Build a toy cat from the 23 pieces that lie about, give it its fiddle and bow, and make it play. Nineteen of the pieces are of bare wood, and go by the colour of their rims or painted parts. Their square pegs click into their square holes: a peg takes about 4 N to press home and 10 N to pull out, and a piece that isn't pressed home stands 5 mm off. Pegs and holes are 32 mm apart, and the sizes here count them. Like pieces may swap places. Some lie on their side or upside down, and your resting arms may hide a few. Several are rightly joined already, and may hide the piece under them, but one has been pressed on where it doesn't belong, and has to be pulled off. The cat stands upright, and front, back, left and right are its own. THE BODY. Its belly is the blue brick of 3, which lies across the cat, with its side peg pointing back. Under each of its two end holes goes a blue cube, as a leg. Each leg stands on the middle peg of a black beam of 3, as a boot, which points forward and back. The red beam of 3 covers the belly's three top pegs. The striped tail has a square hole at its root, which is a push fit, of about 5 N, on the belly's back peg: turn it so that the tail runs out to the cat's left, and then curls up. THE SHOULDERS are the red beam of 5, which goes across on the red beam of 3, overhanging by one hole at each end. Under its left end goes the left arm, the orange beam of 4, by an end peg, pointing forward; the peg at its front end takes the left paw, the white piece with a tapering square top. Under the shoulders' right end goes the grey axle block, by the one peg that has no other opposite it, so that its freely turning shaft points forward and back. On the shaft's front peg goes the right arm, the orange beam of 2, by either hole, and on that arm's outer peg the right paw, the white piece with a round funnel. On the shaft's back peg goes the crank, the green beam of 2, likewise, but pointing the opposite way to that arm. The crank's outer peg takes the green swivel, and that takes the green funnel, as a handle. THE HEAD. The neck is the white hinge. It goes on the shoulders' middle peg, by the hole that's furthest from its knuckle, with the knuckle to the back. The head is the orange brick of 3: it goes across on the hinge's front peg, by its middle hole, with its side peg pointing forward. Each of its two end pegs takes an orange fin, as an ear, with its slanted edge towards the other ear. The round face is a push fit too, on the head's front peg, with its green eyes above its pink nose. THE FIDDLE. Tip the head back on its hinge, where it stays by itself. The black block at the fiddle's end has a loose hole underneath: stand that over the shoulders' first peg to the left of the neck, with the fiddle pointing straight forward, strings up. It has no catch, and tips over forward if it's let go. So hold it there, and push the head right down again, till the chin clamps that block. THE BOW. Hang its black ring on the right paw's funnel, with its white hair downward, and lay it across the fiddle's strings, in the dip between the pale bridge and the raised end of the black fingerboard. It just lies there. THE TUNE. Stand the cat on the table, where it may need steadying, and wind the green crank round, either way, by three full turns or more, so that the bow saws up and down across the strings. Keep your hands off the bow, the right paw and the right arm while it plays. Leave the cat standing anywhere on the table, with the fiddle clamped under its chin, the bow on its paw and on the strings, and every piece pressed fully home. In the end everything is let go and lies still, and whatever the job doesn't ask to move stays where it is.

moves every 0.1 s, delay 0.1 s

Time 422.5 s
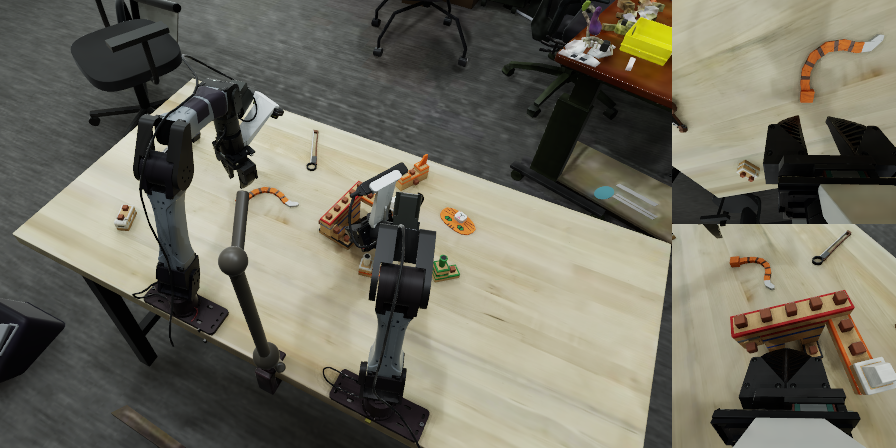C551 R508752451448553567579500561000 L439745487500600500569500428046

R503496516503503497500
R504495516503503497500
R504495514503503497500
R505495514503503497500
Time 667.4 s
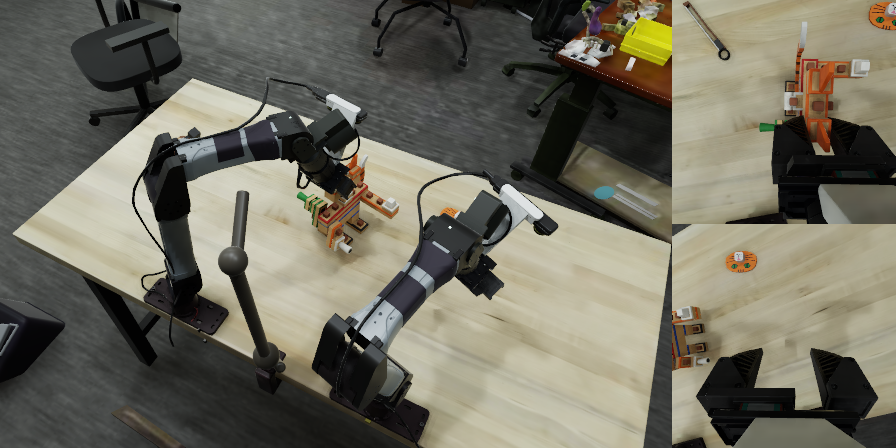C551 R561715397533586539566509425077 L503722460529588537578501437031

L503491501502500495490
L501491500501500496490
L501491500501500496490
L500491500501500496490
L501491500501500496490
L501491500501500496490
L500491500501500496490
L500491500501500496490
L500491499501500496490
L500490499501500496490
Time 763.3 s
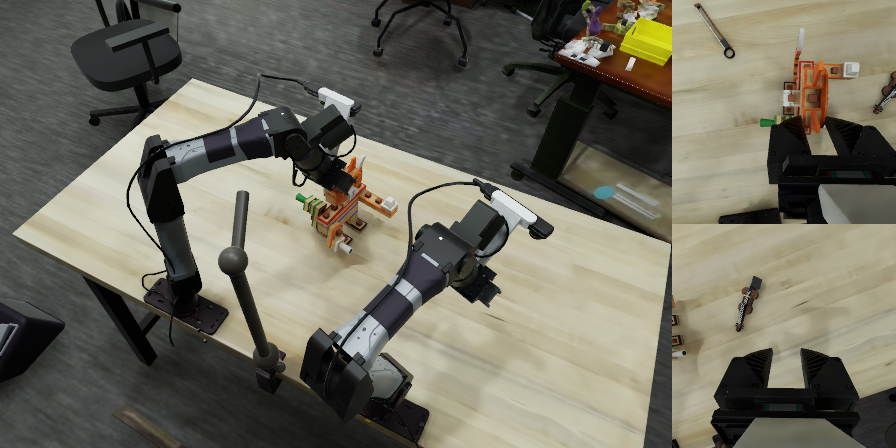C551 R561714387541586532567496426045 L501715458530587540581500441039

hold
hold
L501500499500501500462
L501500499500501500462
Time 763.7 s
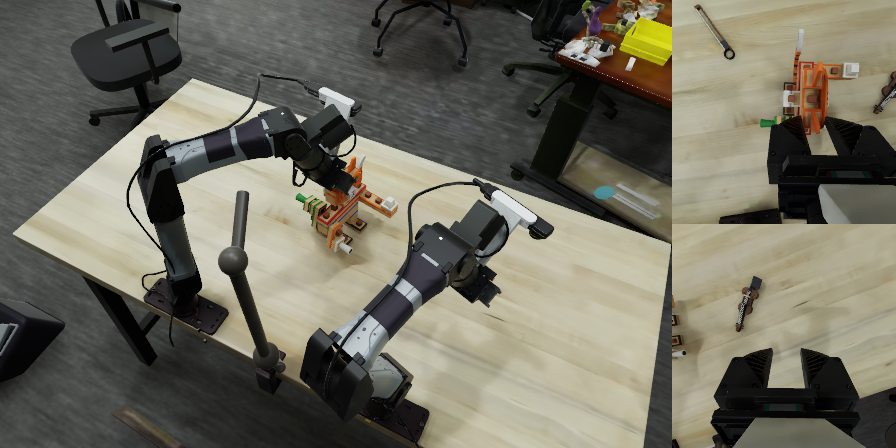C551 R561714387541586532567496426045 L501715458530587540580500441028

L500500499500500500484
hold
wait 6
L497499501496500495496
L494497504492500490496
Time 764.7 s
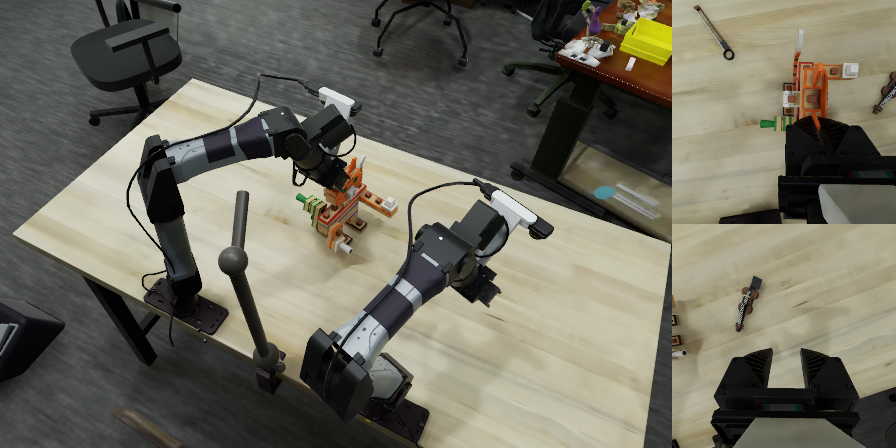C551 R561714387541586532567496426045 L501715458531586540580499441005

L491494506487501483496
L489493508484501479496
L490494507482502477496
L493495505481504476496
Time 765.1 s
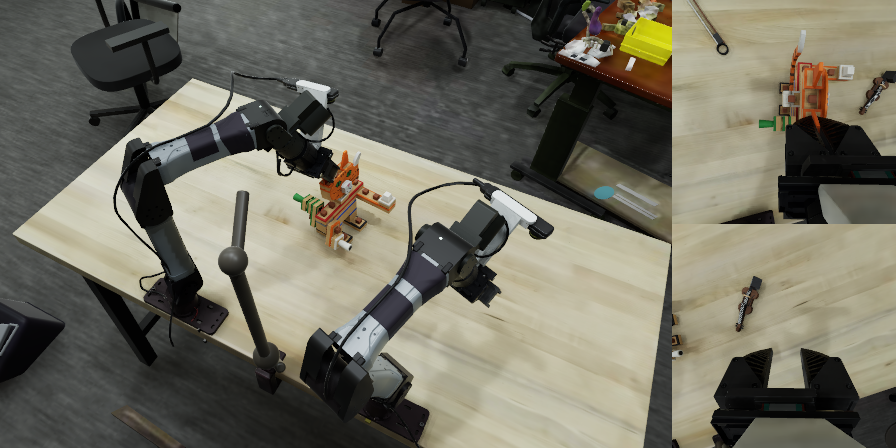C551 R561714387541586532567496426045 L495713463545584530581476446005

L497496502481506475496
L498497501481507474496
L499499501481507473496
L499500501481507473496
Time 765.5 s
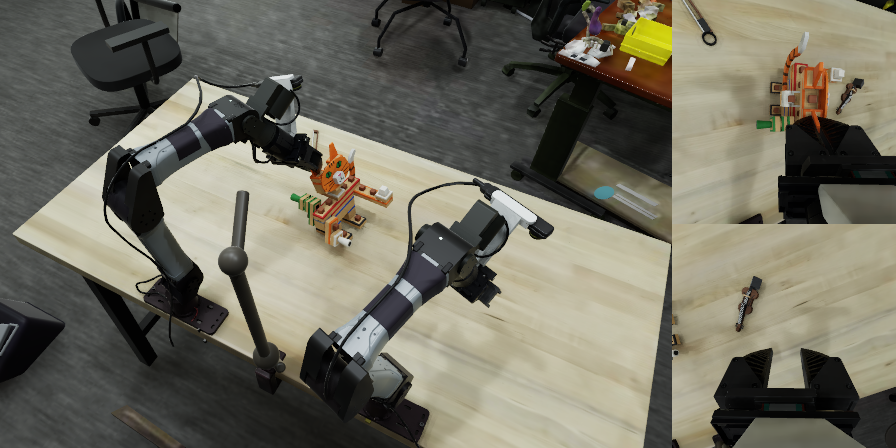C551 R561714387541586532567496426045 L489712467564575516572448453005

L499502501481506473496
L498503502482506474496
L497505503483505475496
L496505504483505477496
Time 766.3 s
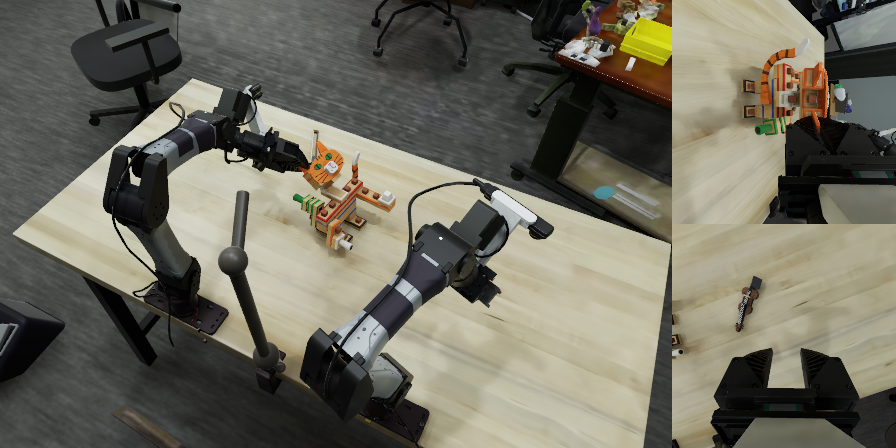C551 R561714387541586532567496426045 L483714472591542496539412473005

L500505502490503488496
L500505502491503490496
L501504501493503493496
L501503501494502495496
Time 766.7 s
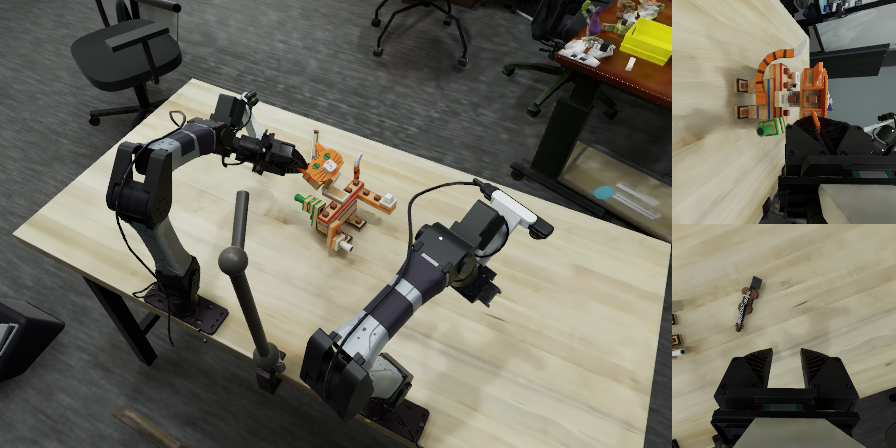C551 R561714387541586532567496426045 L482716472594534493531408478005

L501502501495501496496
L501502501496501497496
L500502501496501497496
L500502501497501497496
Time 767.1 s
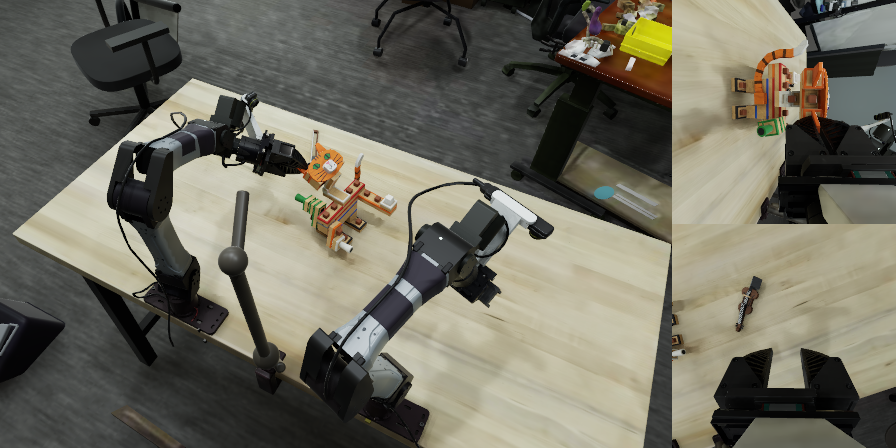C551 R561714387541586532567496426045 L483716472594533492531407479005

L500502501497501497496
L500502501496501497496
L500502501497501498496
L500502501497501498496
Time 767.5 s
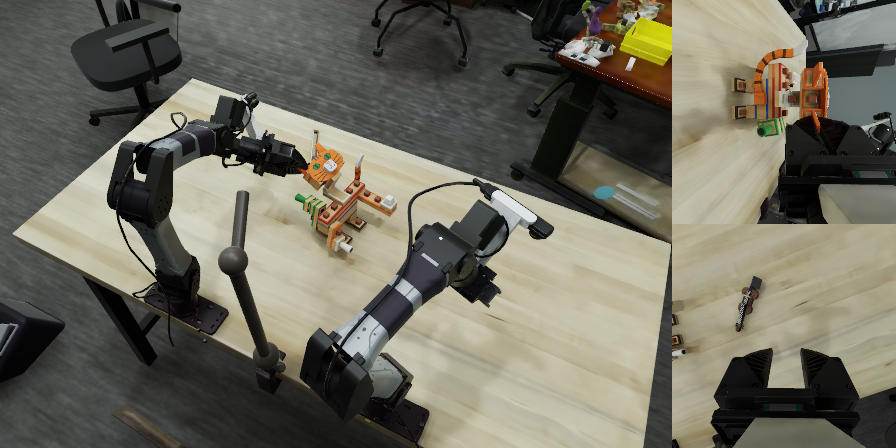C551 R561714387541586532567496426045 L483716472594532492530407479005

L500502501497501498496
L500502501497501498496
L500502501497501498496
L500502501497501498496
L500502501497501498496
L500502501497501498496
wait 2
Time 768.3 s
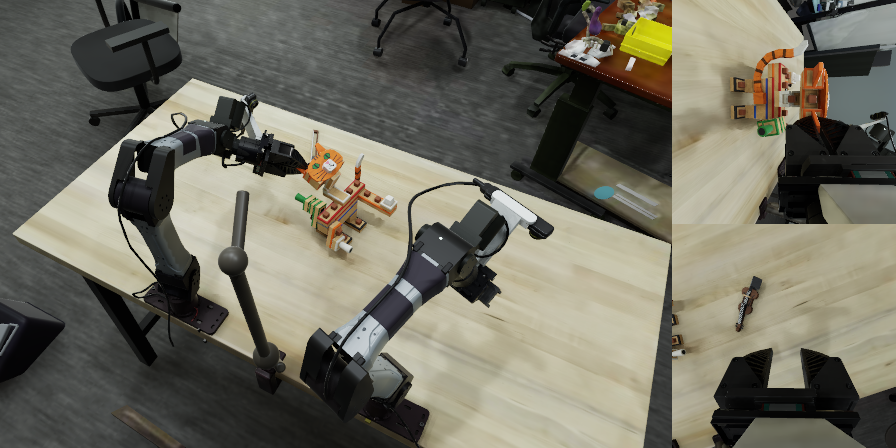C551 R561714387541586532567496426045 L482716472595530491528406481005

hold
R496506508499501497500
R493512515499502495500
R486525528499506490500
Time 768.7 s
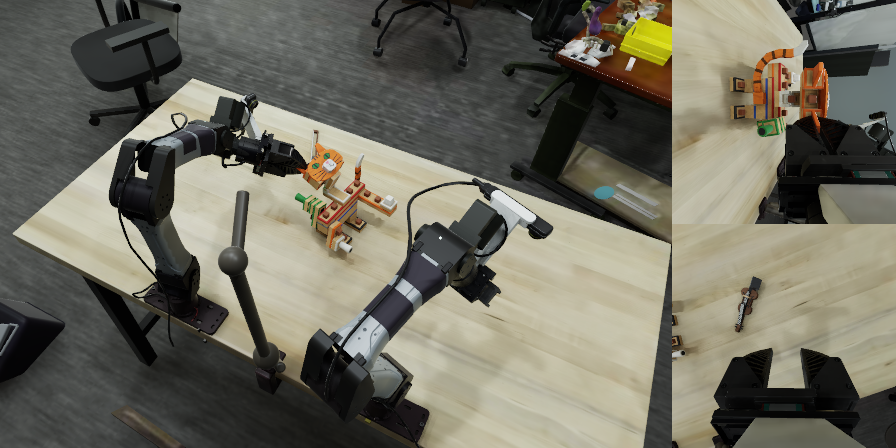C551 R559716390541586531568494427045 L482716472595530491528406481005

R484533535500512486500
R481539542503519481500
R484540545507527478500
R486539545511531477500
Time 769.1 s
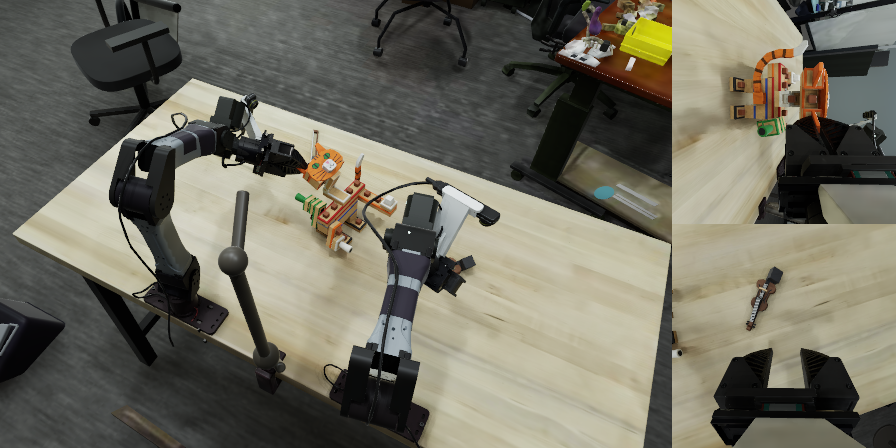C551 R548729401548583527568483429045 L482716473595530491528406482005

R486535544514531477500
R488529538515526479500
R488523533515520482500
R498513527516517487500
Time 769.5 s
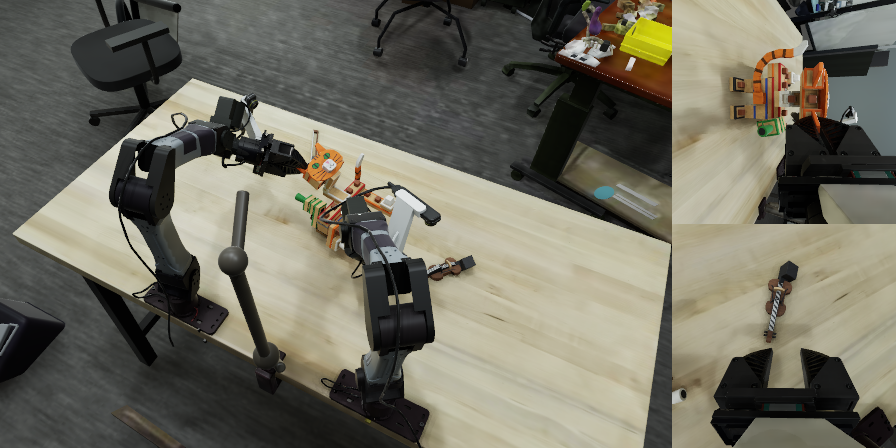C551 R539748415567573515549472418045 L482716473595530491528406482005

R505507523516514490500
R513502515514511493500
R516501510510507494500
R517500506506505494500
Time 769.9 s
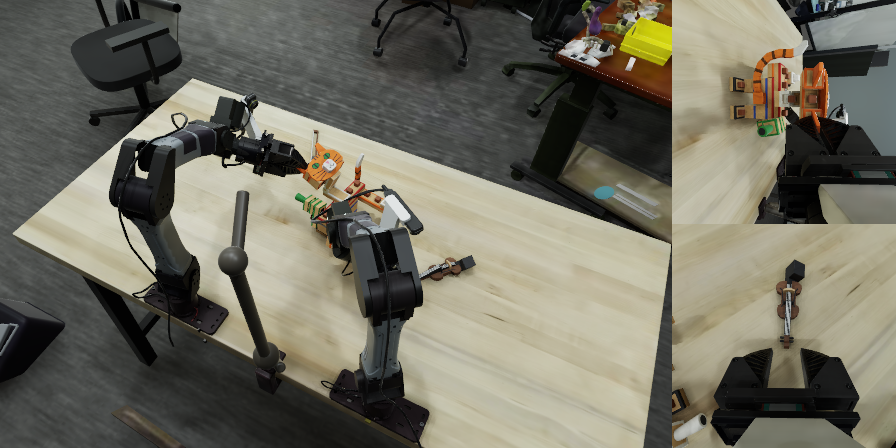C551 R538754423572567516537482409045 L482716473595530491528406482005

R517502500502503494500
R513502497499501494500
R510500495497500494500
R508499494496500494500
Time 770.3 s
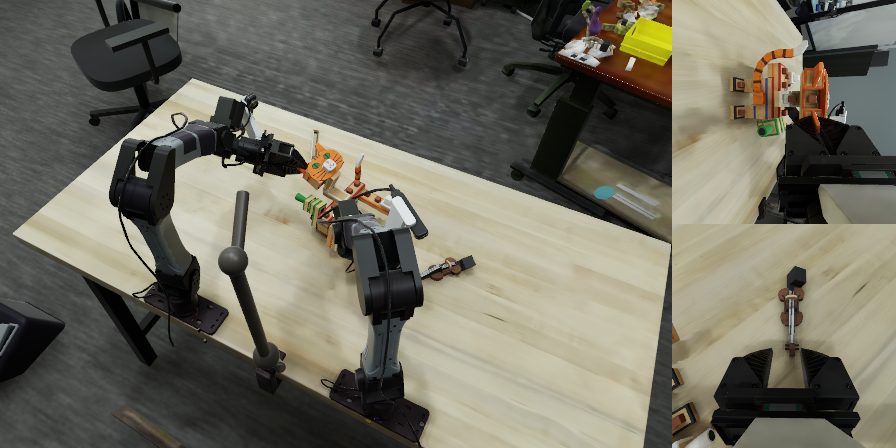C551 R540755425572567518534487407045 L482716473595530491528406482005

R508498493496500493500
R508498492496500493500
R508498492496500494500
R508499492495500494500
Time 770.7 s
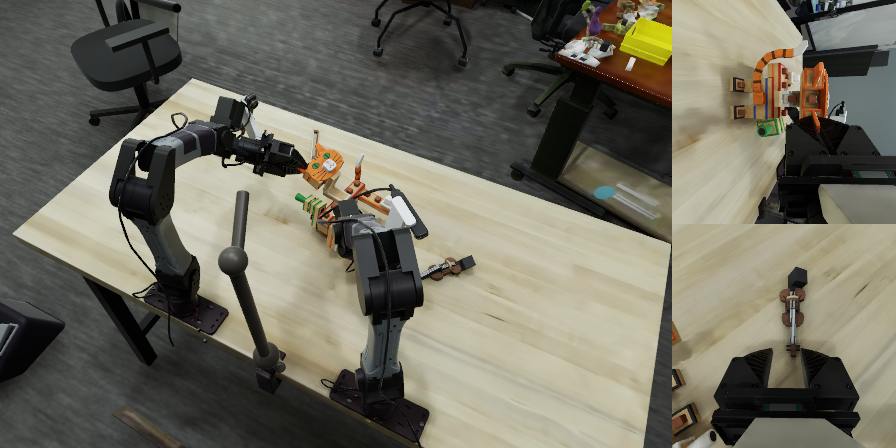C551 R540755425573566518534488407045 L482716473595530491528406482005

R508499492495500494500
R508498492495500494500
R508499492495500494500
R508498492495500494500
R508499492495500494500
R508499492495500494500
R508499492495500494500
R508499492495500494500
R508498492495500494500
R507499492495500494500
R506499492496500495500
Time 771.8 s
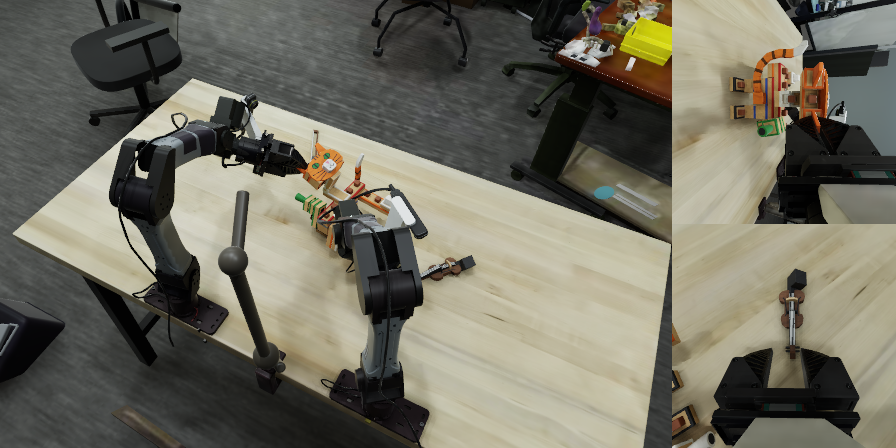C551 R541755425574565518534487407045 L482716473595530491528406482005

R505500493496500496500
R504500493496500497500
R503500494497500497500
R503499494497500497500
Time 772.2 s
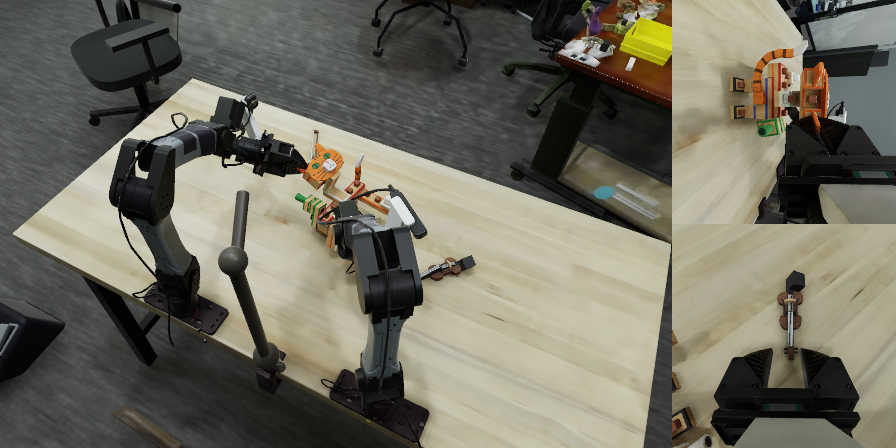C551 R541755424575564517534486407045 L482716473595530491528406482005

R503500494497500497500
R503500494497500498500
R503500494497500498500
R508504496497500498500
R514509498497500498500
R517512500
R516513503499499498500
R513512505
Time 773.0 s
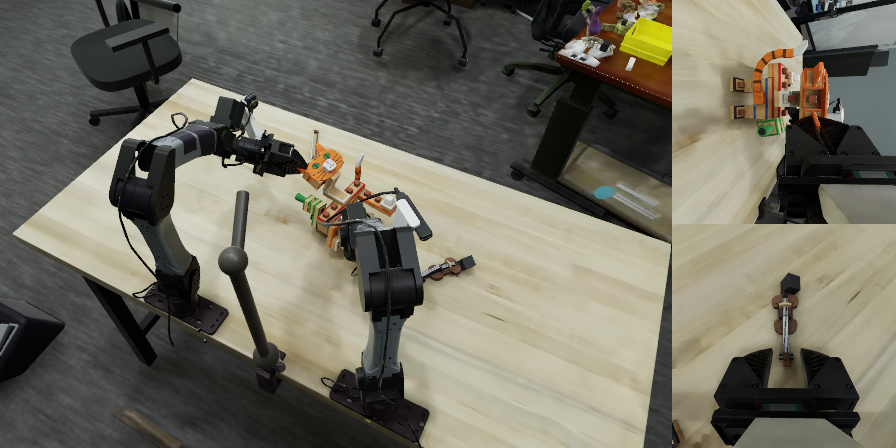C551 R545757423576564515532483407045 L482716473595530491528406482005

R512511507
R511509507
R509508506
R507507505
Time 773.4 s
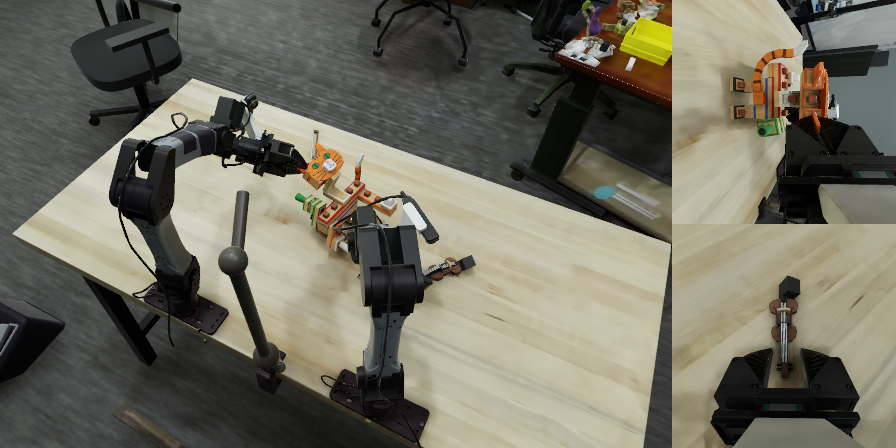C551 R550761424576563515532483407045 L482716473595530491528406482005

R505507504
R503506503
R501505502
R499503501
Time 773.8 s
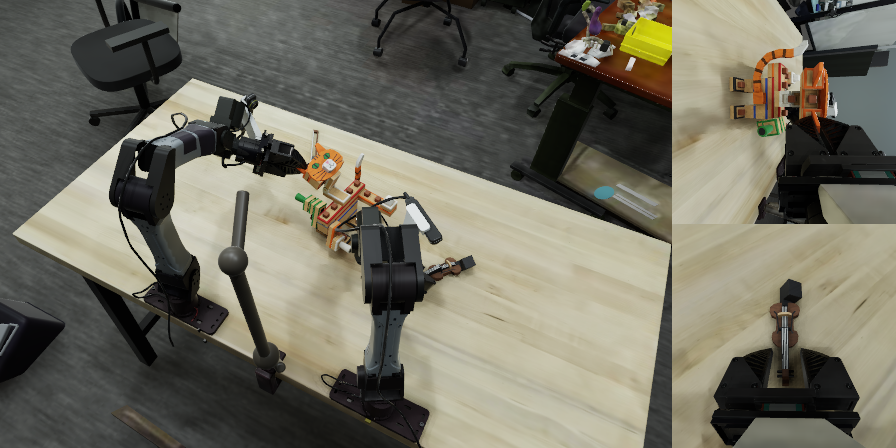C551 R552762425577562516533483407045 L482716473595530491528406482005

R499503500
R499503499
R499503499
R499503499
R499503499
R499503499
R499503499
R499503499
R499502499
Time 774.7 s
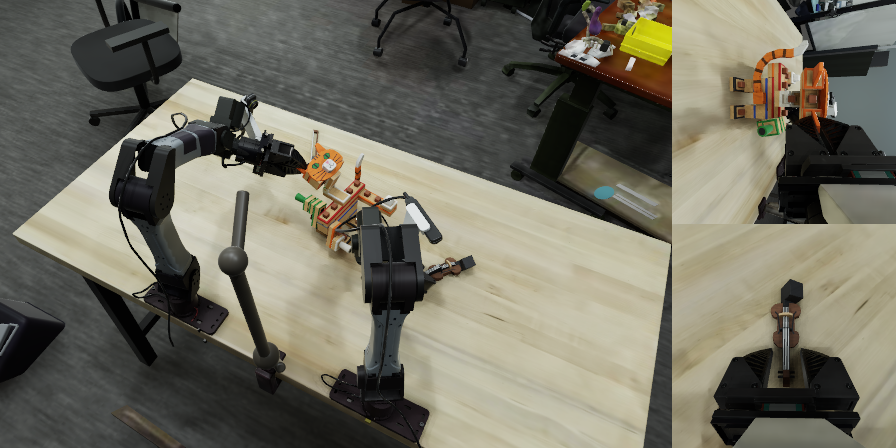C551 R552762425577562516533483407045 L482716473595530491528406482005

R499502500
hold
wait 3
R499501500500499501460
R499500500501499501460
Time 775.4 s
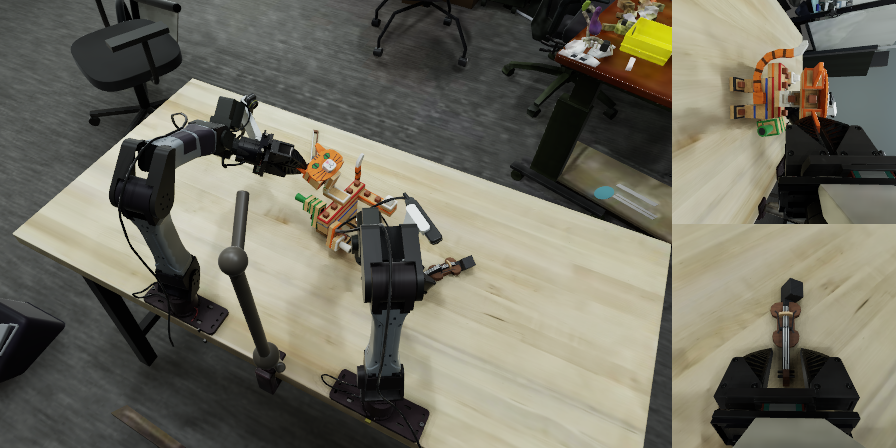C551 R552763425576563516534482408025 L482716473595530491528406482005

R499500500501500500475
R500499500501500500490
R500499500501500500491
R499499500501500500491
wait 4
R500488500
R500478500500500501491
R498456502499493504491
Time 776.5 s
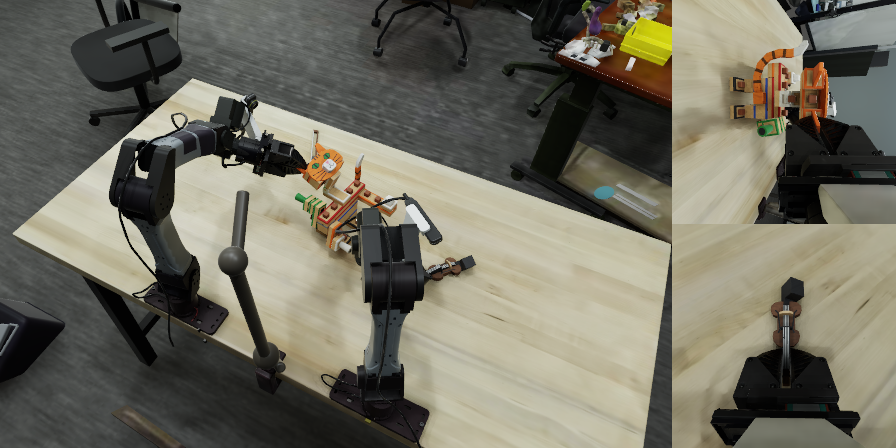C551 R552763425576563516534482408010 L482716473595530491528406482005

R496434507499486506491
R493414514497476507491
R490408517494468508491
R485420515488459506491
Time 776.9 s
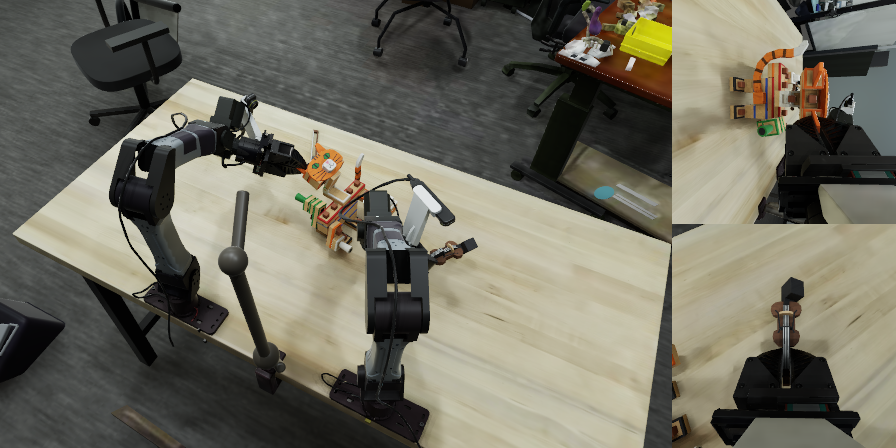C551 R551744427569567526547486413010 L482716473595530491528406482005

R481435512485453505491
R478456511485449503491
R475468512488446502491
R474476514493445499491
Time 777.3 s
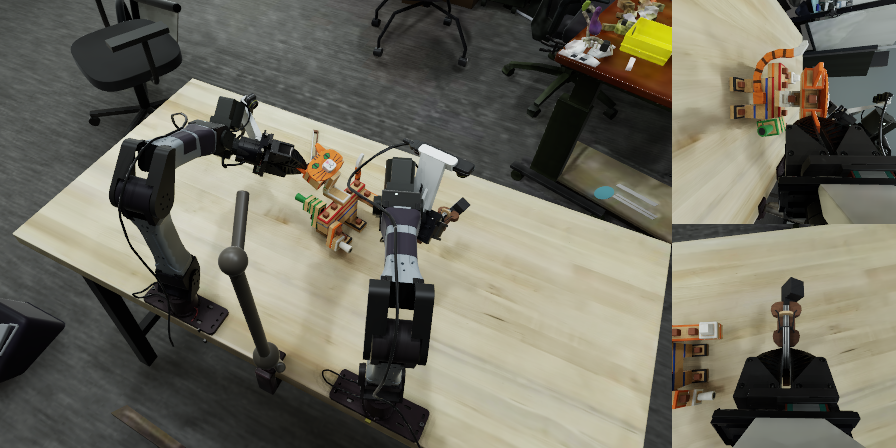C551 R549724430551575543577482439010 L482716473595530491528406482005

R472476517498443498491
R472476521503443496491
R472474524508443495491
R472473525513443494491
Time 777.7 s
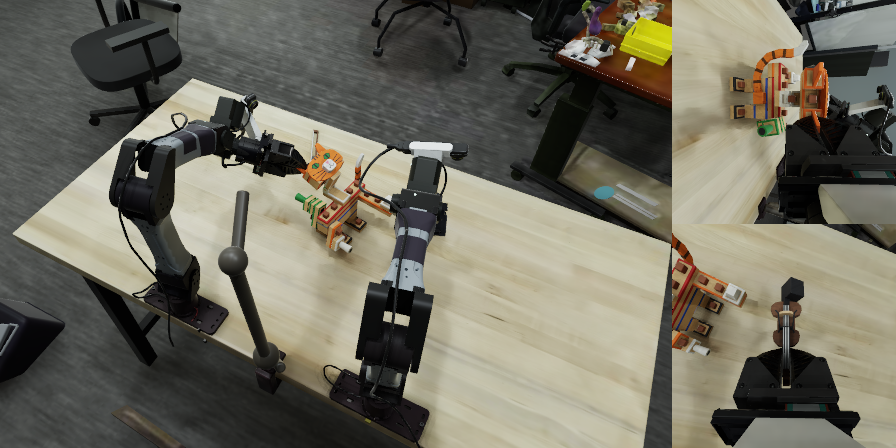C551 R546724430526581553597480485010 L482716473595530491528406482005

R472472527517443493491
R471473529520444491491
R470475529522444490491
R469477530524446490491
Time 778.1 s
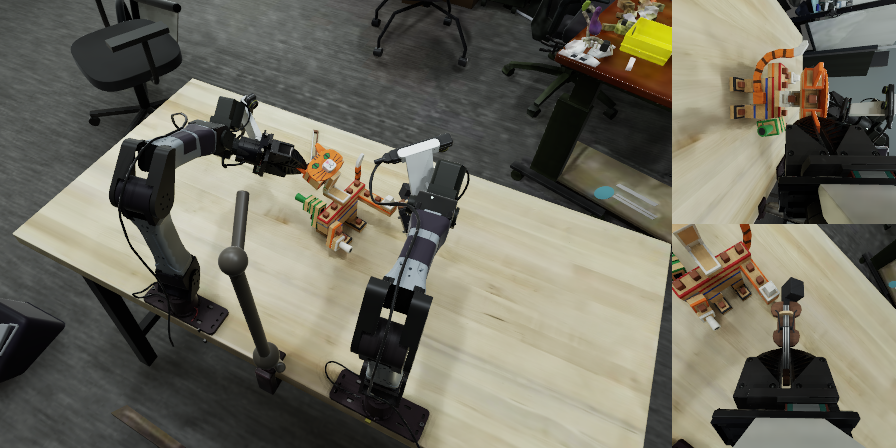C551 R543723433499576565592475530010 L482716473595530491528406482005

R470477529526449489491
R466481531526455489491
R463485531526461488491
R465492529521473492491
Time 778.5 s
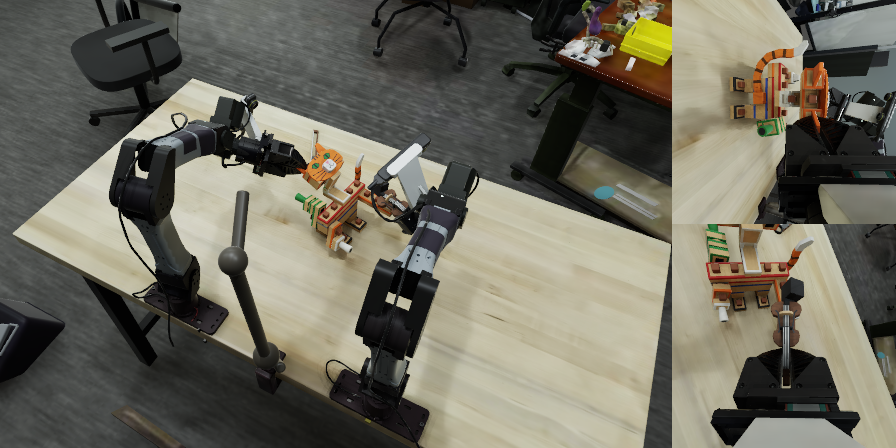C551 R538725439476567570569461561010 L482716473595530491528406482005

R466499525515482496491
R473499522511489499491
R479496520509493500491
R485493517508496501491
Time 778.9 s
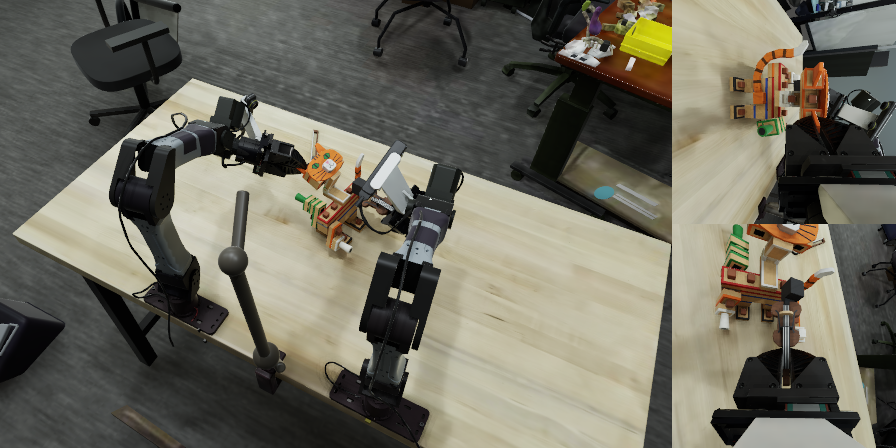C551 R531729444468563571555452568010 L482716473595530491528406482005

R487493515507497501491
R491492512506498502491
R494492510505499502491
R495491508505499502491
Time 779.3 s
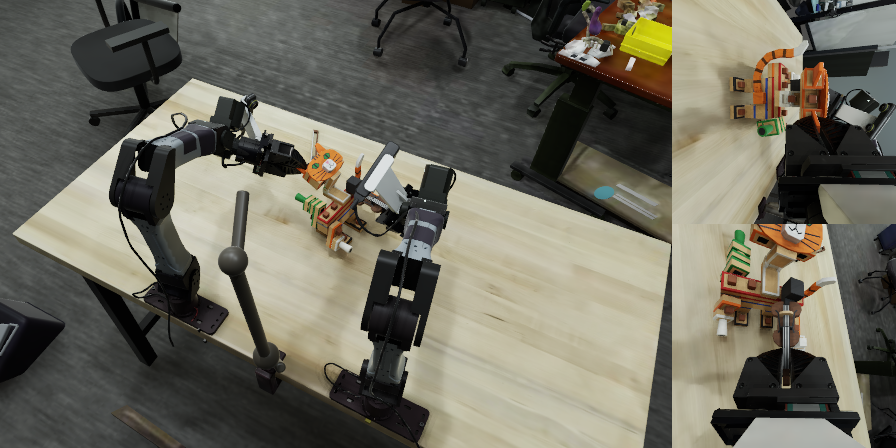C551 R528730447467561572554449567010 L482716473595530491528406482005

R495490507504499502491
R494490506504498502491
R494490506504498502491
R494490506504498502491
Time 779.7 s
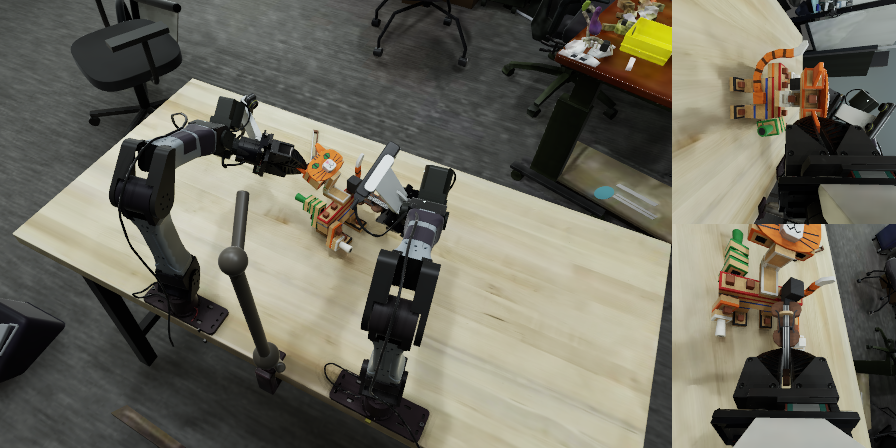C551 R528730447467560573554449567010 L482716473595530491528406482005

R494490506504498502491
R494490506504498502491
R494490506504498502491
R494491505503498502490
R495492504503498502490
R496493502
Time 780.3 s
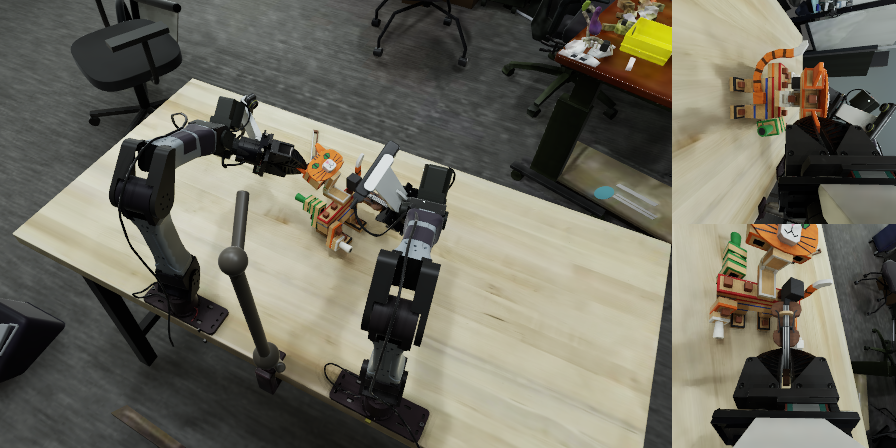C551 R528729448467559574554448566011 L482716473595530491528406482005

R496493502
R496494502
R496495501
R496495501
R496495501
R496495501
R496495501
R496495501
R496495501
R496495501
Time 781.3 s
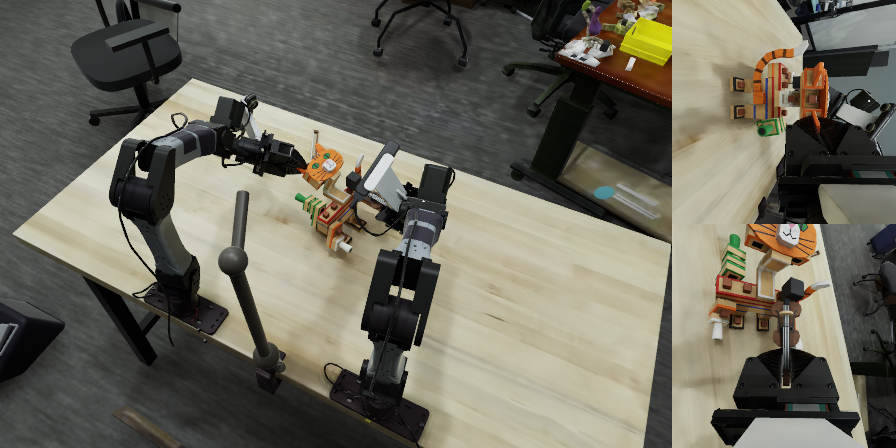C551 R528729448467559574554447566011 L482716473595530491528406482005

R497495501
R498496501
R499496501
R500497501
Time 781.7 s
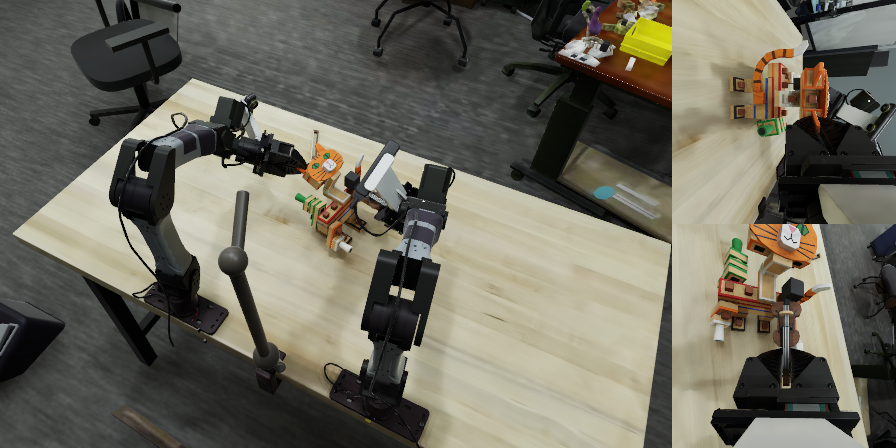C551 R527729448465558574554448566011 L482716473595530491528406482005

R500497501
R500498502
R499498502
R499499502
R499500503501499500490
R500501503
R500502502501498500490
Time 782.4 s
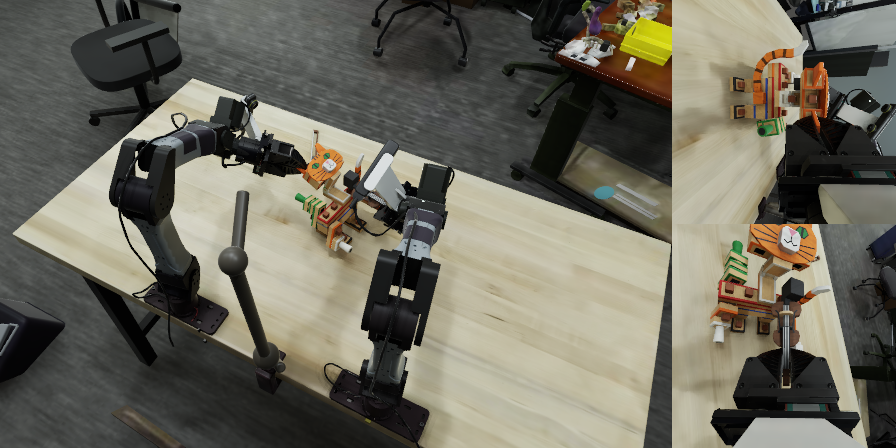C551 R527729449465557574554448566011 L482716473595530491528406482005

R499502502
R499502502
R500501501
hold
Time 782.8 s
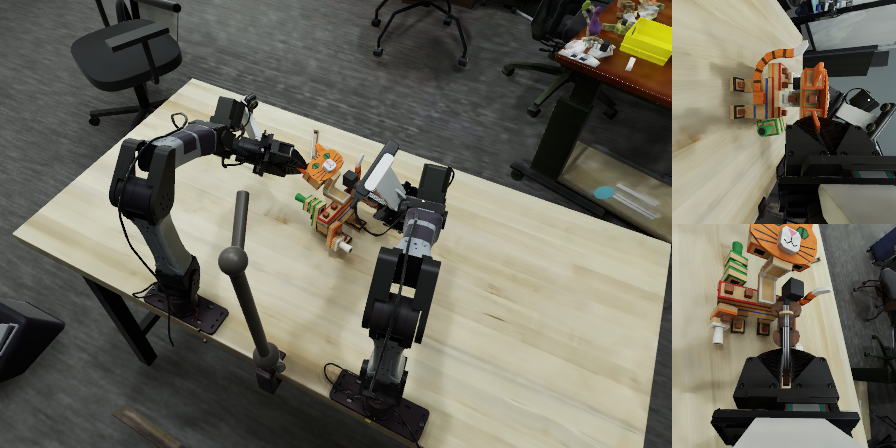C551 R526729450464557574554448566011 L482716473595530491528406482005

hold
hold
hold
hold
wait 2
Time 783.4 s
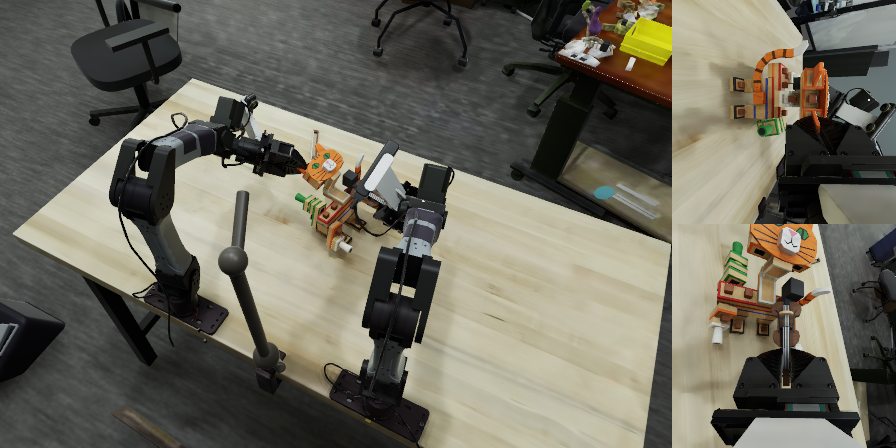C551 R526729450464556574553447566011 L482716473595530491528406482005

hold
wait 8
R501503500
R501506500499500500490
R501508500498500500490
